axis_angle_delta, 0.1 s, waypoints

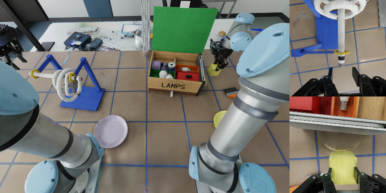R 645 -462 134, -1 0 -100, 100 -3 -1, 48. L 449 594 353, 0 0 -100, -99 14 0, 46. Camera 1 -5 750, 55 3 -83, 1 -100 -2

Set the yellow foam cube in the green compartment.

right position: -0.3 2.6 7.1; rotation: -0.01 -0.14 -0.99 3.2; gripper: 0.7
left position: 0.0 0.0 0.1; rotation: -0.39 -0.79 -0.47 0.2; gripper: 4.6
